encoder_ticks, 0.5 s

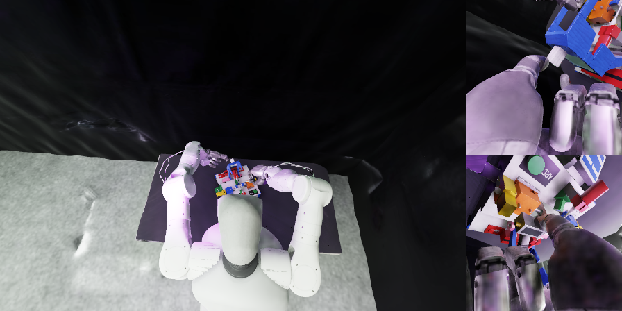R joints 124 -8 -74 85 -43 -24 12, 499 -61 130, -8 25 -97, -93 -37 -2, 16, tips -36 -83 196, -34 -105 195, -18 -75 99, 1 -78 91, 19 -87 80. L joints 101 -13 -67 32 57 44 -32, 601 100 182, -18 -96 -21, 28 15 -95, 29, tips -44 77 197, -42 113 197, -17 75 101, 3 76 93, 21 82 84. Camera -86 36 1324, 53 2 -85, 8 -100 2
3461,1955,1206,3019,1561,1773,2188,16,-36,-83,196,-34,-105,195,-18,-75,99,1,-78,91,19,-87,80,3195,1895,1288,2411,2698,2543,1682,29,-44,77,197,-42,113,197,-17,75,101,3,76,93,21,82,84

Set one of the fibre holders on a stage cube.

3435,1945,1230,2994,1526,1786,2187,11,-37,-83,196,-34,-105,195,-18,-75,99,1,-78,91,19,-87,80,3195,1895,1288,2411,2698,2543,1682,31,-44,77,197,-42,113,197,-17,75,101,3,76,93,21,82,84
